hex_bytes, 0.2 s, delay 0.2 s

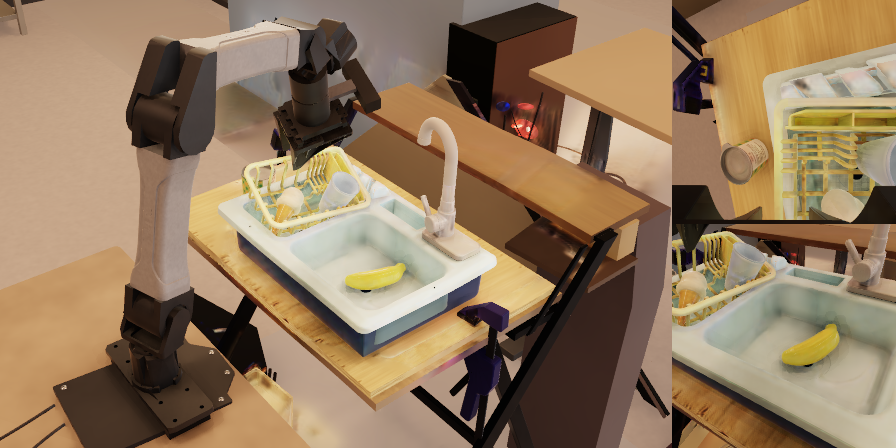R -73 677 1205, 4 90 44, 41 38 -83, 40. Camera 826, 0 56 83, 100 0 0

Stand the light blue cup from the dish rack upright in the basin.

7FE8047F780080080074B
